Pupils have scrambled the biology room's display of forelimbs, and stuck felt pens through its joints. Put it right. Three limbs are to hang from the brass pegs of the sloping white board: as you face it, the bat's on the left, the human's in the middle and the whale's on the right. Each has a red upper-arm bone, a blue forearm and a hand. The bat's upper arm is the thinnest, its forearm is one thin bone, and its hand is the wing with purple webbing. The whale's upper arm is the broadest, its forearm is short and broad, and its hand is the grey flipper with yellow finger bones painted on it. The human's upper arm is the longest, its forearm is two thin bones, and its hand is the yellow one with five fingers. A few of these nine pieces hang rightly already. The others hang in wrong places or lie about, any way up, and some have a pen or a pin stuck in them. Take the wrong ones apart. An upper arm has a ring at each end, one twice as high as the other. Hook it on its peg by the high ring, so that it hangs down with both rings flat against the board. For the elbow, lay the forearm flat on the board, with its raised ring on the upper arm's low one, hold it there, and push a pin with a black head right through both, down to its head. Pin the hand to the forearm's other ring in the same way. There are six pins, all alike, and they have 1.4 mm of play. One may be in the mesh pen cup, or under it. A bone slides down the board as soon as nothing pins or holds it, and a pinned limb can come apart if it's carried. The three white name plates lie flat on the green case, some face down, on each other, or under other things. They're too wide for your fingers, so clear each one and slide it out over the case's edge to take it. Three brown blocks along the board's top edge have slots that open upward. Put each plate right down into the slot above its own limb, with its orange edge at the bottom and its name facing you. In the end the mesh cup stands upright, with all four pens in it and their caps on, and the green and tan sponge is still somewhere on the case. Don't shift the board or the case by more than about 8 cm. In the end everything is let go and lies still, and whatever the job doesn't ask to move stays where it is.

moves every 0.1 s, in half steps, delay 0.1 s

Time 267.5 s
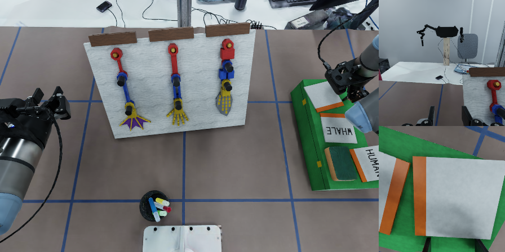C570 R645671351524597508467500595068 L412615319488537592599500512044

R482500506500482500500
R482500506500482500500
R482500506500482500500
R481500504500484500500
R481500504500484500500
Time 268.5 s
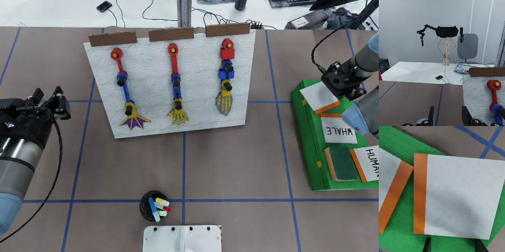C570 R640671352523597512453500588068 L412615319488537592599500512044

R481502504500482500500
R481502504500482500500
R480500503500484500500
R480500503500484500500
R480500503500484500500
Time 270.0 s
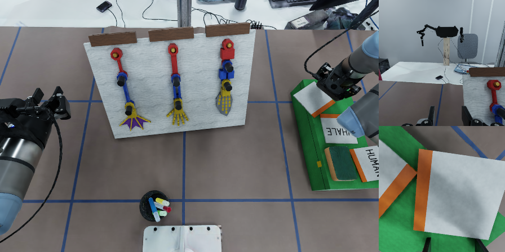C570 R633671354519597518433500574068 L412615319488537592599500512044

R482502499500484500500
R483502498500484500500
R483502498500484500500
R483502498500484500500
R488502497500488500500
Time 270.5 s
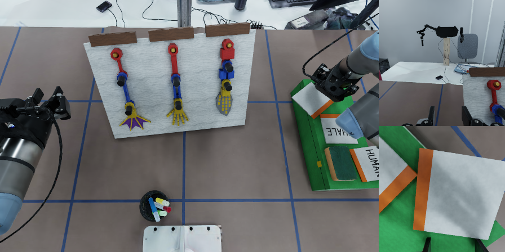C570 R630671354518597519427500568068 L412615319488537592599500512044

R492502499499490498500
R496502498499494498500
hold
hold
hold
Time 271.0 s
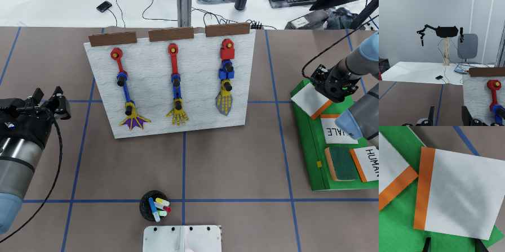C570 R629671354517597520424500565068 L412615319488537592599500512044

hold
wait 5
R504482505
R507464510
R508444507
R506428505501504502500
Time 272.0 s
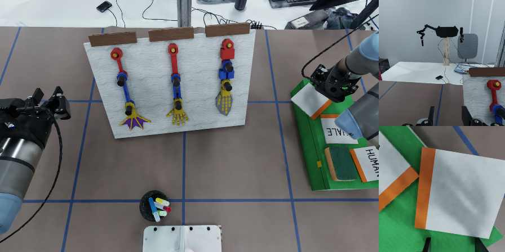C570 R629670354517597519424501565068 L412615319488537592599500512044

R495424486507514500500
R487424470513526498500
R472424439526546495500
R463426413538564494500
R448424387550580497494
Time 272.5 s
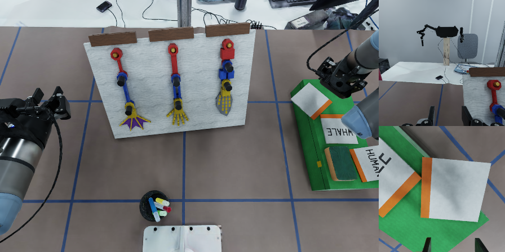C570 R628659351520595523430497572068 L412615319488537592599500512044

R441418370560590500494
R437424368568596504490
R433430373573598508490
R433452393577596510491
R432470411580596510493
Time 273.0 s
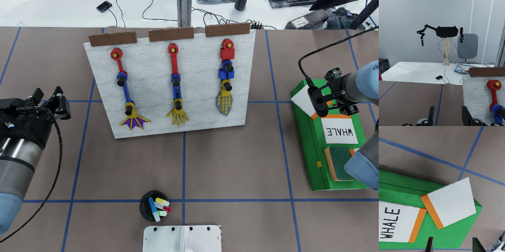C570 R618648333535586538469472591060 L412615319488537592599500512044

R433496437586592508493
R433516457592588506494
R431538481597580500493
R430554500604574495493
R432574518608560484492
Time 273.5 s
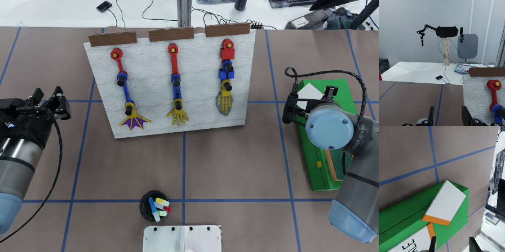C570 R609648324555566551513433573052 L412615319488537592599500512044

R431586534611550475493
R434590542607532466493
R436590548599518459494
R445576543582504459500
R455564536564496462500
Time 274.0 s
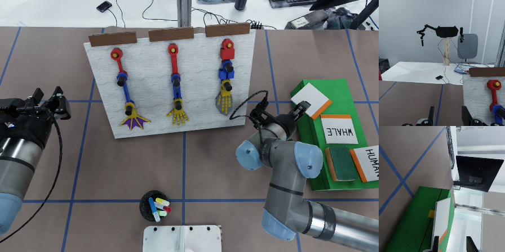C570 R600661329576525560514404523043 L412615319488537592599500512044

R469544525543494473500
R479528516524494482500
R489516508513496490500
R495508504506498495500
R498504501
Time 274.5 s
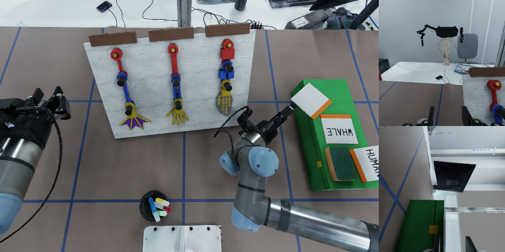C570 R595667333576501565501400501042 L412615319488537592599500512044

hold
hold
hold
hold
hold
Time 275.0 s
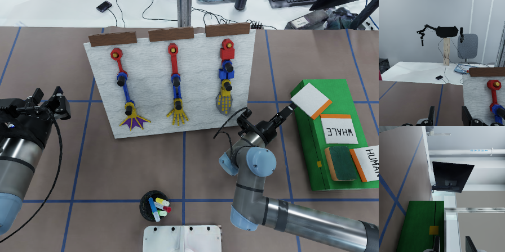C570 R595667333576500565500400500042 L412615319488537592599500512044

hold
R513500510
R524500519
R535500531
R546500538
R548502541
R551504542
R545508537
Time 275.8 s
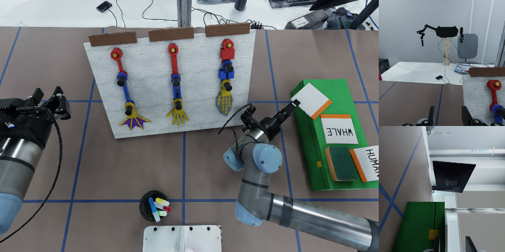C570 R599668337576500565500400500042 L412615319488537592599500512044

R538512531
R528510521499500498460
R518508514499500498460
R512504509500500500460
R508502504
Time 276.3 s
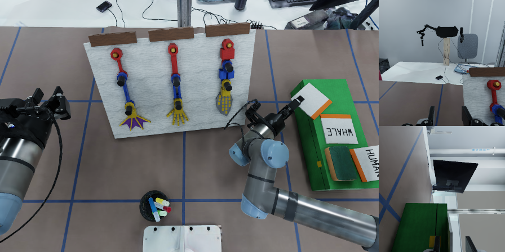C570 R604669341576500565500400501036 L412615319488537592599500512044

R507500502500500500471
R504500502500500500486
R504500502
hold
hold
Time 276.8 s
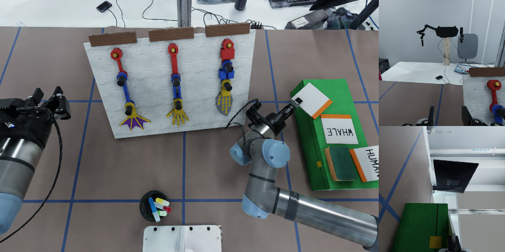C570 R604670341576500565500400501005 L412615319488537592599500512044

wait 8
R497480500
R496460501499498498496
R485434506494492489496
R477416512490484483496
R455390523484472465496
R436370535477462449496
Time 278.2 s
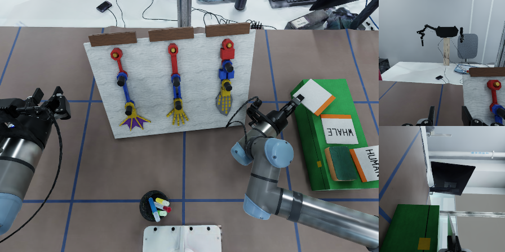C570 R603663342574499567497400503005 L412615319488537592599500512044

R418350544474454432496
R403336547472450419496
R393326547475452406496
R386320547481454397496
R379322542488458390496
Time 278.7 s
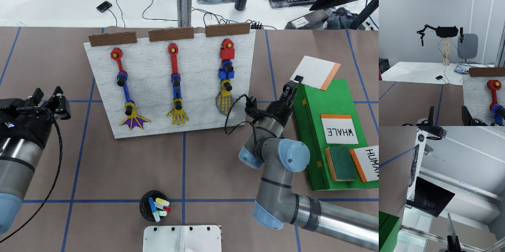C570 R590640349554487583461409510005 L412615319488537592599500512044

R376326537496460384496
R370336527503462380496
R365346516511464380496
R361356504521468380496
R358362496526470381496
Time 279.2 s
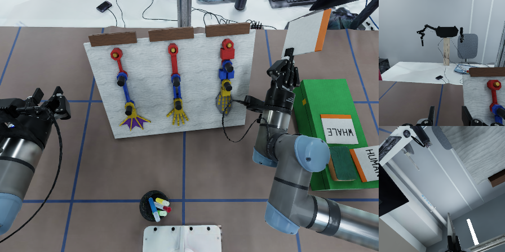C570 R571615354519466592415448499005 L412615319488537592599500512044

R353372487535472382496
R350380479541474385496
R345388473550476386496
R343396467558478390496
R341402461566480394496
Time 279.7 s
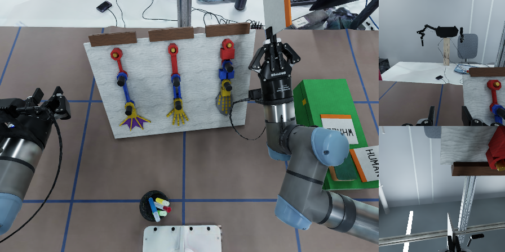C570 R549595353479450584402508481005 L412615319488537592599500512044

R338406456571480398496
R337412454577480403496
R337418454582482406496
R336426460589482412496
R335434466592484416496
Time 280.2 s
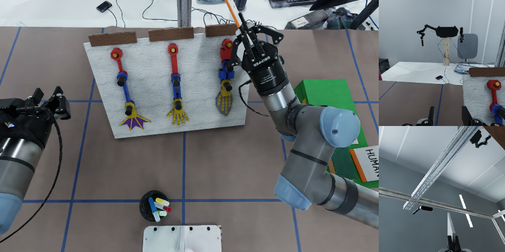C570 R524581347442444560424563485005 L412615319488537592599500512044

R336444477597484423496
R336450487601484428496
R334462504604482432496
R332472518607482436496
R332490542606480438496
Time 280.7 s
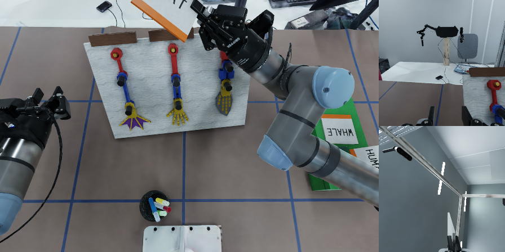C570 R499573343416452526456588520005 L412615319488537592599500512044

R334502561604478442496
R343524587593478448496
R353538607584480452496
R361554625574480455496
R368566641565482457496
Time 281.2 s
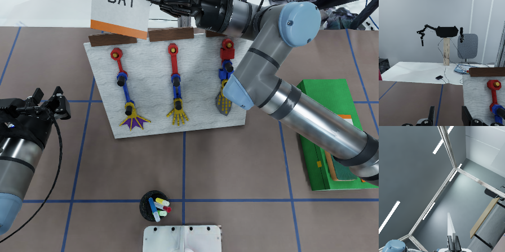C570 R474575353404474496477577559005 L412615319488537592599500512044

R374570646556482458496
R379572645549484459496
R397572624537486463496
R415570603528490467496
R441566569519494476496
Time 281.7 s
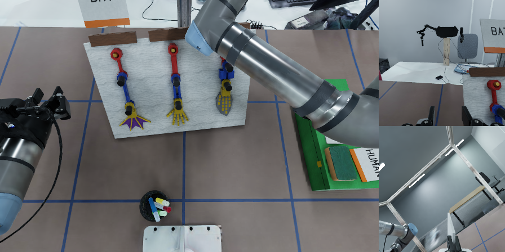C570 R455586374401498484486561578005 L412615319488537592599500512044

R461562539512496483496
R479544518507498490496
R489530508504498495496
R493516500
R493508498
